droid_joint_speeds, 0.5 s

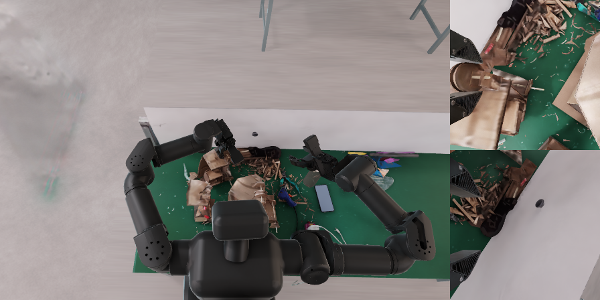R joints 26 -87 -38 -130 -90 54 -8, 476 -299 349, 65 27 -71, 53 -83 16, 71. L joints -92 28 -93 -93 -8 8 -80, 504 31 275, 13 -5 -99, -53 84 -11, 40. Camera -106 33 1394, 49 0 -87, 1 -100 0

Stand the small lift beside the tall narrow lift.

[0.00, 0.00, 0.00, 0.00, 0.00, 0.00, 0.00, 0.34, -0.01, 0.00, 0.01, 0.00, 0.01, 0.00, -0.01, 0.69]
